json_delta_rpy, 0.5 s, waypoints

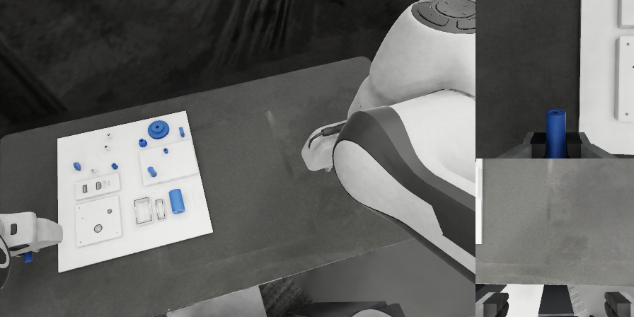R 325 -249 316, -4 -1 -100, -1 -100 1, 78. L 416 436 79, 1 2 -100, -2 -100 -2, 14. Camera 167 8 790, 41 -12 -90, -30 -95 -1

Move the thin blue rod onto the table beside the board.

{"left": {"position": {"x": -2.6, "y": 46.7, "z": -36.9}, "rotation": {"roll": -1.1, "pitch": 0.4, "yaw": -1.3}, "grip": 0.15}}
